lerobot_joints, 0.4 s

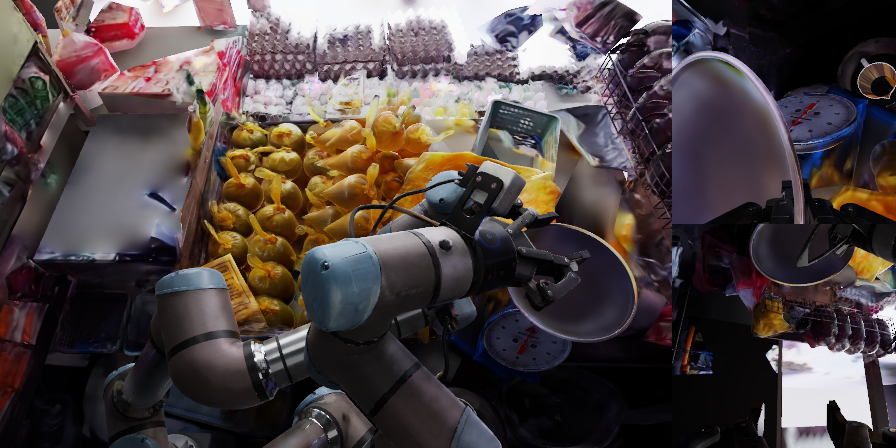R joints 45 -129 94 -123 -111 9, 251 -447 628, 35 -87 -34, 93 38 0, 53. L joints 23 -52 52 -119 -109 -61, 383 -525 238, -11 -56 -82, 14 81 -57, 8. Camera 3 -206 1075, 51 6 -86, 3 -100 -5
{"right_j1.pos": 45.2, "right_j2.pos": -129.5, "right_j3.pos": 93.9, "right_j4.pos": -122.5, "right_j5.pos": -111.5, "right_j6.pos": 9.2, "right_grip.pos": 61, "left_j1.pos": 23.1, "left_j2.pos": -52.2, "left_j3.pos": 52.0, "left_j4.pos": -119.0, "left_j5.pos": -108.8, "left_j6.pos": -61.1, "left_grip.pos": 9}

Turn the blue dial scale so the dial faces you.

{"right_j1.pos": 45.2, "right_j2.pos": -129.5, "right_j3.pos": 93.9, "right_j4.pos": -122.5, "right_j5.pos": -111.5, "right_j6.pos": 9.2, "right_grip.pos": 60, "left_j1.pos": 23.2, "left_j2.pos": -52.3, "left_j3.pos": 53.0, "left_j4.pos": -120.1, "left_j5.pos": -108.8, "left_j6.pos": -61.0, "left_grip.pos": 0}
